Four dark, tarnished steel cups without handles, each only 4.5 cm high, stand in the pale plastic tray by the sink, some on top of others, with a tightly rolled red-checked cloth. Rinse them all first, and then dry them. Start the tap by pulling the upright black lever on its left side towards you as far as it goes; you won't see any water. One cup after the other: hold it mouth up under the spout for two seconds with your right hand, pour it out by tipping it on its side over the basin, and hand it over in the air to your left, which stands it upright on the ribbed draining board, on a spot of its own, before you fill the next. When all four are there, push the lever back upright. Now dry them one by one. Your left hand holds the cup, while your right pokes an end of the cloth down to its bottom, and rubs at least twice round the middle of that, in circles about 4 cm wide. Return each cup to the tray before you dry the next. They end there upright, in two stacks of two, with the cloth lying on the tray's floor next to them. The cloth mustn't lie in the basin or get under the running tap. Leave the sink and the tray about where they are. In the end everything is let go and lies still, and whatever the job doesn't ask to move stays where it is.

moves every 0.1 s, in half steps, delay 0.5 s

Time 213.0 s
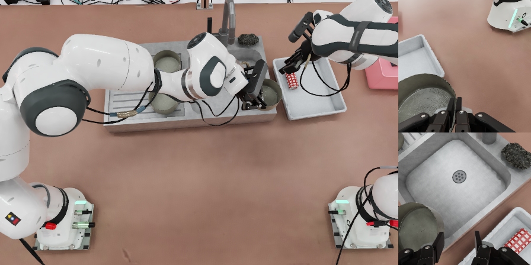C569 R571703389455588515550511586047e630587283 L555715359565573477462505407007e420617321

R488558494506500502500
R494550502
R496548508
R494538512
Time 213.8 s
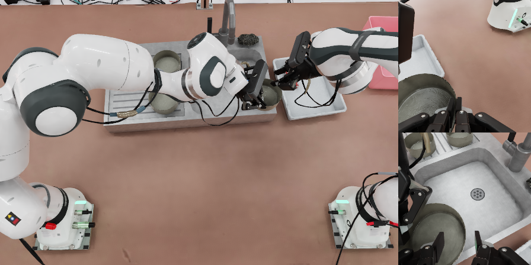C569 R563709383445581521538502592047e629586282 L555715359565573477462505407007e420617321

R498518506
R498518506
R500520506
R500520506
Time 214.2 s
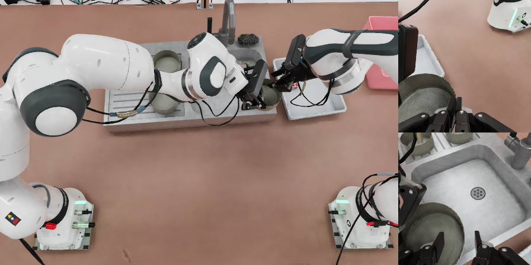C569 R562713384445581521538502592047e628587287 L555715359565573477462505407007e420617321

R502516506
R504512504
R504508504
R506504502
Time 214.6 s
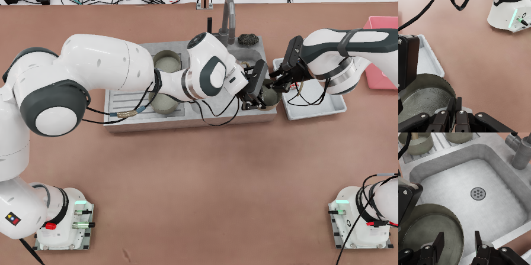C569 R560714384444580521538502592047e627588289 L555715359565573477462505407007e420617321

R506504502
R506504500
R508504500
R508504500
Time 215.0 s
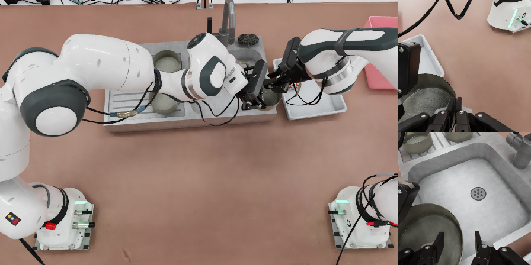C569 R560716385444580521538502593047e626588291 L555715359565573477462505407007e420617321

R508504502
R508504502
R508504502
R508504500
R508504500
R508504500
R508504498
R506504498
R506504498
R506504498
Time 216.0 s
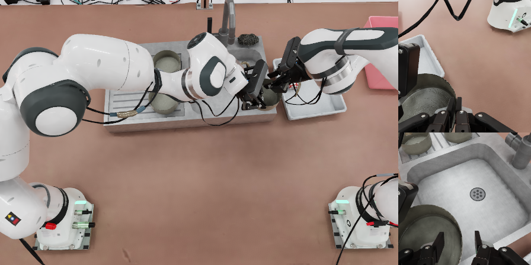C569 R560716385444580522538502592047e626588291 L555715359565573477462505407007e420617321

R506504498
R508504498
R506504498
R506504496
R506504496
R506502496
R506502496
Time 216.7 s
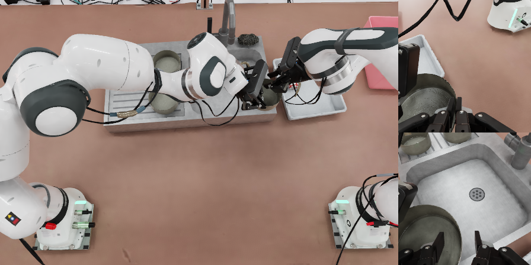C569 R560716385444580522539501592047e626588291 L555715359565573477462505407007e420617321

R506502496500500500460
R506502496500500500460
R506502496500500500460
R506502496500500500471
R506502496500500500486
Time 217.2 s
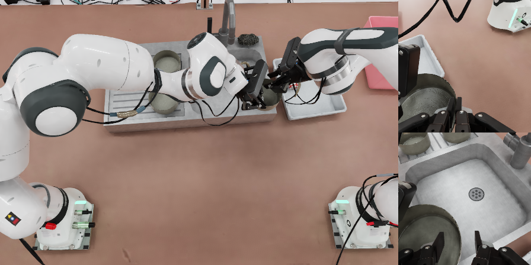C569 R560716385444580522539501592047e626588291 L555715359565573477462505407007e420617321

R506502496500500500493
R506502496500502500493
R506502496500502500493
R506502496
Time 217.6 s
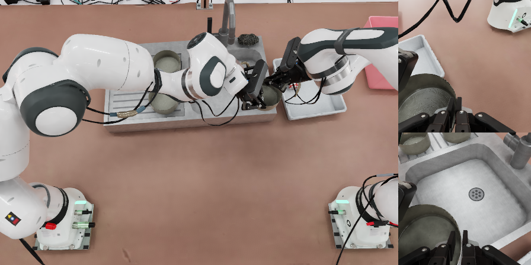C569 R560716385444580523539501592008e626588291 L555716359565573477462505408007e420617321

R506500498
R506500498
R506500498
R506500498 L502498500498500500534
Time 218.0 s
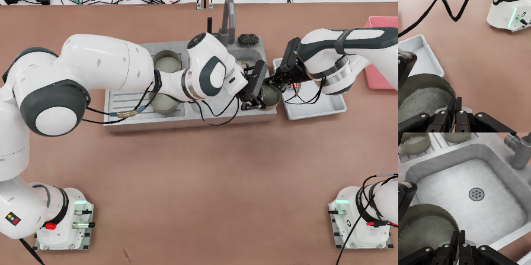C569 R560716385444580523538501592008e626588291 L555716358565573477462505408007e420617321

R506500498 L502498500498500500534
R506500498 L502498500498500500534
L500500500498500500522
R500496500 L500502500500500500510
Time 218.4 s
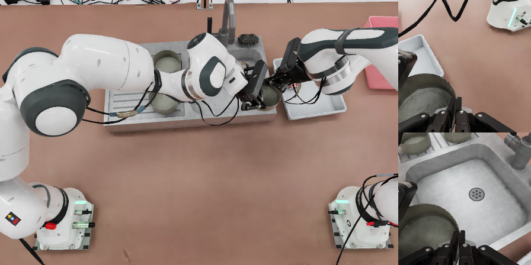C569 R560716385444580523538501592008e626588291 L555716358565573477462505408007e420617322

R498494500
R498494500 L498504500
R498494500 L498504500
R498494500 L498504500
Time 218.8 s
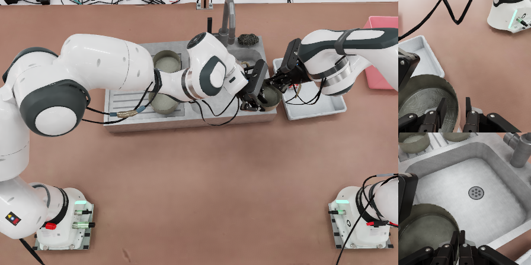C569 R561717385445580523539501592007e626588291 L555715359565572477462505407041e420617322

R498494500 L498504500
R498494500 L498504500
R498494500 L498504500
R498494500 L488490504
R498494500 L480476506
R498494500 L464452512
R498494500 L448430512
R498494500 L438420509
R498496500 L422420505
R500496500 L410426503498506504500
L424452495498504504500
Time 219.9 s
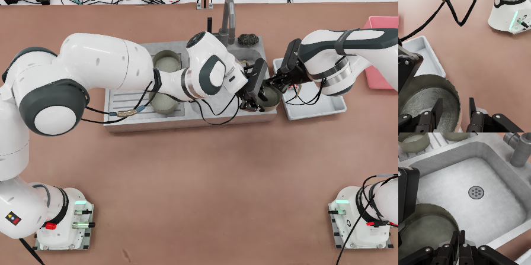C569 R561717385445580523539501592007e626588291 L555713360566572478463505407041e419616321

R516502504 L416472495500508504500
R532506508 L410488493500510504500
R556514512498502500493 L400498493500512504500
R576520513 L390500497500514504500
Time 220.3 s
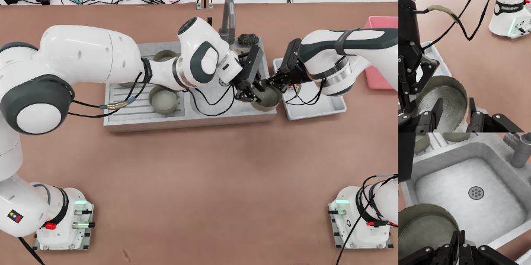C569 R561717385445580523539501592007e626588291 L548702364567571477463505407041e413610320

R592526513498500500493 L386500497500514502500
R600528513 L386498497500514502500
R602530513500498500493 L386498497500514502500
R600530511500498498493 L388498495500512502500
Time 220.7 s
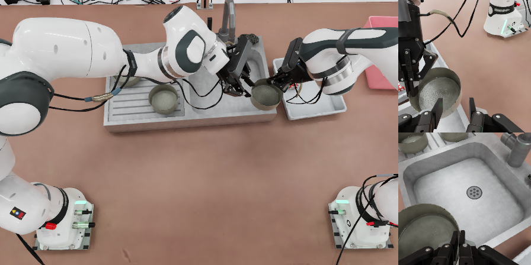C569 R563717387445580524541501591007e627588291 L538698365565571475460504408041e406604317

R596532509 L390498497500512502500
R594532509498498498493 L390500499500512502500
R594534509 L392500503500512502500
R594538511498498498493 L392502507500510502500
